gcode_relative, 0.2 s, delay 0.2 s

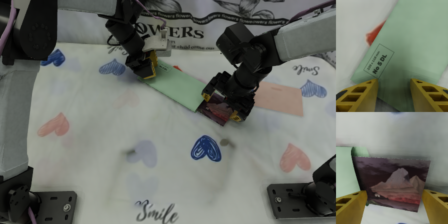R 252 -144 21, 12 19 -97, -59 -78 -23, 75. L 403 45 22, -5 -49 -87, -99 12 -1, 42. Camera -97 21 520, 56 -3 -83, -4 -100 1

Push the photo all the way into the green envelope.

T1 G91 G1 X10.8 Y14.0 Z0.5 A0.1 B-0.1 C0.0 S75.1
T2 G91 G1 X0.0 Y0.0 Z0.5 A0.0 B0.0 C0.3 S42.4
